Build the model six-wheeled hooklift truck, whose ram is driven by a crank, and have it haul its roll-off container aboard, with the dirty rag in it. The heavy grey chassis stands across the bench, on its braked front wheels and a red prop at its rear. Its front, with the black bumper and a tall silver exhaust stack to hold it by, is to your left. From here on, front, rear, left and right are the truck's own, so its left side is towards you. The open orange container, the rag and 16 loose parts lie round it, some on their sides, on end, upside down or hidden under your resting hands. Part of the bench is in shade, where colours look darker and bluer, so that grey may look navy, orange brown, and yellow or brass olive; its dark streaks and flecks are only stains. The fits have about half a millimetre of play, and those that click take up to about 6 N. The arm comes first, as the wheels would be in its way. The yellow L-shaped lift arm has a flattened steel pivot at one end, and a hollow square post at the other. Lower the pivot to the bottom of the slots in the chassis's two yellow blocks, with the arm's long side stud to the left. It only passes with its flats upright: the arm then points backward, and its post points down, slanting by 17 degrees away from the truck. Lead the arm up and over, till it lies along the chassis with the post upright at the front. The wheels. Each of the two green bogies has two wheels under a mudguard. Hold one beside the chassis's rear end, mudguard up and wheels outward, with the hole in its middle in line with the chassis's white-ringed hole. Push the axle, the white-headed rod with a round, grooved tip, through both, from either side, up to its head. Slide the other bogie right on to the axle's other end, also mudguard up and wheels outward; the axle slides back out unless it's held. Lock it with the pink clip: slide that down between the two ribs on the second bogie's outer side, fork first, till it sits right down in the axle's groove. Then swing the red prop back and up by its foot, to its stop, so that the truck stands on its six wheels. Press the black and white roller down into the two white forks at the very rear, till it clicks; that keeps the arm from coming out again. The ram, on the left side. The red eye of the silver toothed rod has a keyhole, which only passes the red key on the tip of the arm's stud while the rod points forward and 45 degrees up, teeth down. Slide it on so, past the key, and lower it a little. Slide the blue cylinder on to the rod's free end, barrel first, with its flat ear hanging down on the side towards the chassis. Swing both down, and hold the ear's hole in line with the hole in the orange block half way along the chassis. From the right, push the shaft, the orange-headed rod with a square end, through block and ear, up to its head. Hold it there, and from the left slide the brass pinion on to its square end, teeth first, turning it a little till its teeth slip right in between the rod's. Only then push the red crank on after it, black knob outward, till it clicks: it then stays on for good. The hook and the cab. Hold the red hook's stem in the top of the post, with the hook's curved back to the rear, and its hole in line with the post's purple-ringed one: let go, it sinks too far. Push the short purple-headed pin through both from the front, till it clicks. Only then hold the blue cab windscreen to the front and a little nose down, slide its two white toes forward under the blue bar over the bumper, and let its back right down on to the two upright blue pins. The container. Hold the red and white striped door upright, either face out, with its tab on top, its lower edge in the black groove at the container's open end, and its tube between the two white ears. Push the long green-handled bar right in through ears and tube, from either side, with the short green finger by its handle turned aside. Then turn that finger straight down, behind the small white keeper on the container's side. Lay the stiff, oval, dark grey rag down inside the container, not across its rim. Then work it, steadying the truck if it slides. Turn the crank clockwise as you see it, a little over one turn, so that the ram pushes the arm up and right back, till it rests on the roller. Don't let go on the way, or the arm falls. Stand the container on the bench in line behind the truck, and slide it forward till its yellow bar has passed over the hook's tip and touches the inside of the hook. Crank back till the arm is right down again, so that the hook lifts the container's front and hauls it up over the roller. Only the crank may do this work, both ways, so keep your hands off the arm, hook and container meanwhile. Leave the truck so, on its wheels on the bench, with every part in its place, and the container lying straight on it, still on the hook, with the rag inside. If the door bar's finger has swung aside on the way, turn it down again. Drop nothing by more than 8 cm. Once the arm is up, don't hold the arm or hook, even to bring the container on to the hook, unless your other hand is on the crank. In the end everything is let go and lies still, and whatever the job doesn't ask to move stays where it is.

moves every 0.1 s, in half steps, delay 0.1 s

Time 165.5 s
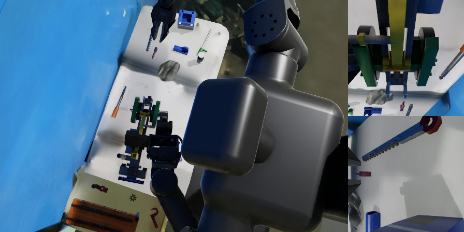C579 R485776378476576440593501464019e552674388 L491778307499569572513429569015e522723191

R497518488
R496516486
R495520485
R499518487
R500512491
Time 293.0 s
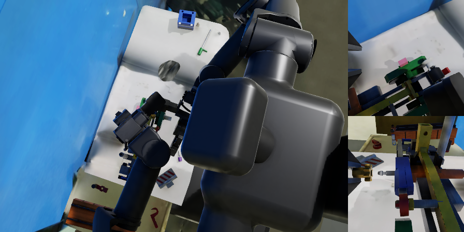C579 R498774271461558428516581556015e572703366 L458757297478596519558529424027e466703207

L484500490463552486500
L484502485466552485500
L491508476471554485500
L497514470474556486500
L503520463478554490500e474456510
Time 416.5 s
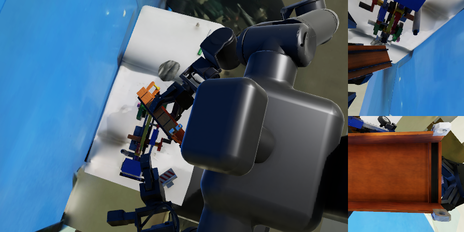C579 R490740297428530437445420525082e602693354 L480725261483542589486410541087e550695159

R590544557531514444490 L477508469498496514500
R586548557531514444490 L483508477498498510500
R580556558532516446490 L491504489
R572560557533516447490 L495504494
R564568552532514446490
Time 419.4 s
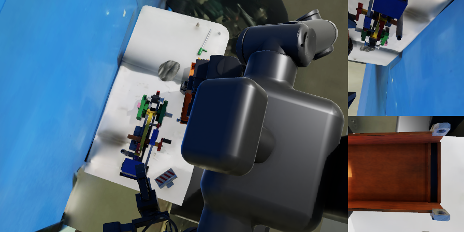C579 R522784327500600499402500521082e600702345 L477726257479542588492409541087e552693158

R499508498
R500500500
hold
R500498500
R500496500
R502498499
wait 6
R498500501500500500514 L508514494493506510460
R500500500500500500514 L518528487486510517460
R500494500500500500512 L529540476479516527464
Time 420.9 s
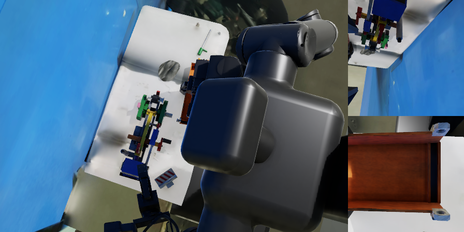C579 R522784327499600499402500520093e601702345 L479731254480546586504412548052e554691158

R500488500 L535548471474522534482
R501482502 L531544472476518529493
R501478502 L527534481482514524500
R500476500 L526530484483514521500
R502476499 L528530485485514520500
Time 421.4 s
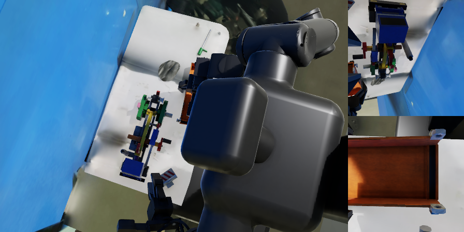C579 R522780327499600499402500521095e601701346 L485741248479558579531427561040e559686158

R502474499 L526530486486514522500
R501472502 L529532487483514521500
R501472502 L529532487483514521500
R500470500 L532530488485514520500
R501460502500502500460 L542550481478520528500
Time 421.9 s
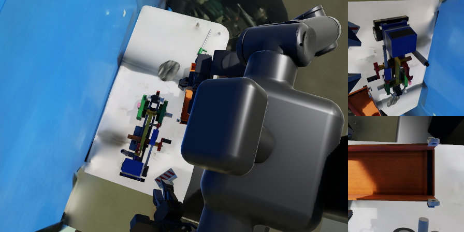C579 R522772327499600499402500521095e602699348 L491750243475565572554448566040e562678156

R500450504500504500460 L548570471469528538500
R501432517500506500460 L552572478470528536500
R502418528498508501462 L546570485473524532500
R504418557498510501473e506446561 L531560497478520528500
R507424583498510501487e508424575 L521550503481516522500
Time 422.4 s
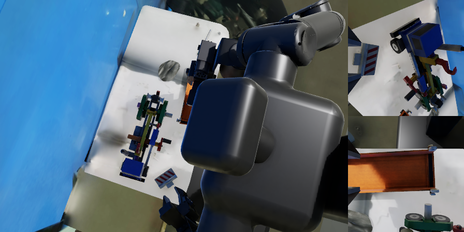C579 R523755333500600496404501527029e604693352 L499768236466573559579489560040e560673152

R507452607503510501500 L507532510490510516500
R511480620503512501500 L500520513494508511500
R516520620502512499500 L496510511496504506500
R516550616504514498500e513480500 L498502505
R513572586502514499500e498498505
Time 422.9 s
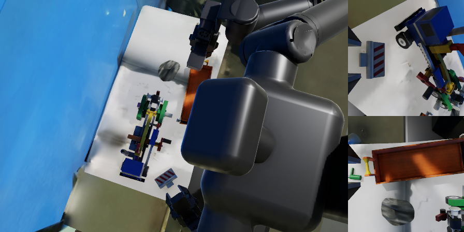C579 R525753360498600496407500536027e608681360 L500773237463574556583500555040e558677152

R511582561499512498500
R508576532499508498500
R501566517499506498500
R500548504
R499532503500504500500
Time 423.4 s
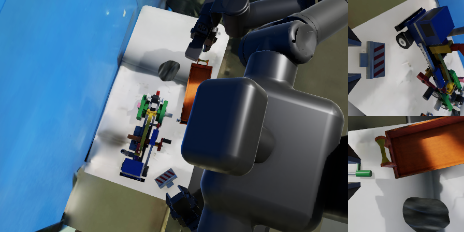C579 R526771369498600496410500543027e606683361 L500773237463574556583500556040e558677152

R500516500
R502506499
hold
hold
R500514500 L497508508
R500526500 L491516515
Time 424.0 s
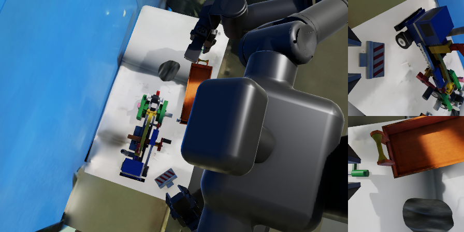C579 R526773369498600496410500543027e605685361 L500773239463574556583500555040e557678152

R500530500497498499500 L490522516
R499524498 L491518513502502499500
R500524500 L492520512
R499526498 L491522513
R499522498 L494516511
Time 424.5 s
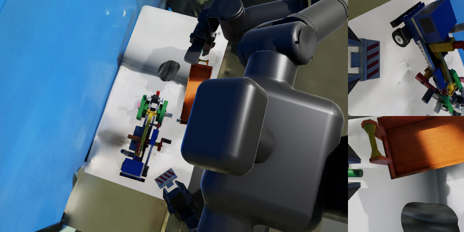C579 R526780369499600495410501543027e603687361 L497778242463573557584500555040e556684154

R499516498 L495512509
R498516501 L496514506
R500514500 L498512505
R499510498 L499508503
R499504498500500500473 L500506500497498499460
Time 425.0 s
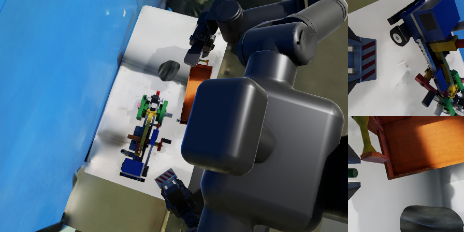C579 R526784368499600495410501543027e602688361 L496780244463573557584500555040e555687156

R498502501500500500473 L502504499497498499460
R498500501500500500485 L501500502500500500473
R500500500500500500488 L500500500500500500475
R500500500500500500488 L500500500500500500475
R500502500500500500488 L500500500500500500475
R500492500 L500492500
R500482500 L500482500
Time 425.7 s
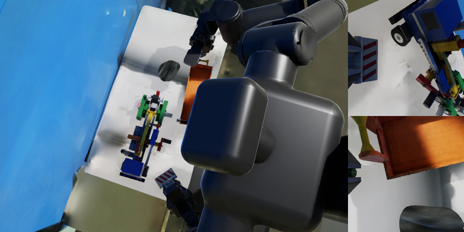C579 R526783369498600496410500543013e603688361 L496779244463574556583500555025e555686156

R500458500 L501458497
R502438499 L501440497
R500460500 L499460498
R502488499 L501488497e512492501
L501502497e511498506
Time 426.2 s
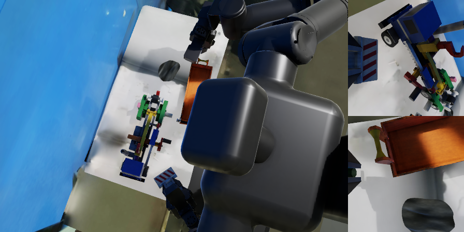C579 R526774369498600496410500543013e605685361 L496771244463574556584500555025e556683154

hold
hold
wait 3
R501480497500490504490 L505494502507504506490
R501460497501480511490 L511486506514506511490
R511440482501468517490 L525486502519510513490
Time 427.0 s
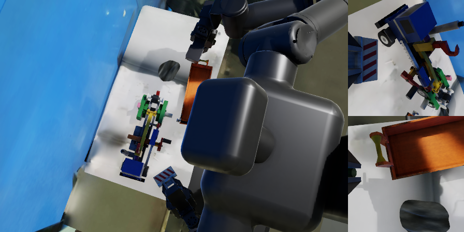C579 R526770368495600495407497536013e608680360 L496769246461569561585500553025e556682153

R522430461500460520490 L529482500525514517490
R539434436498454521490 L535480499529516524490
R547442421499450522490 L540478501531516530490
R555456409500450524490 L551478505532514536490
R555468404500450524490 L549474506531514543490
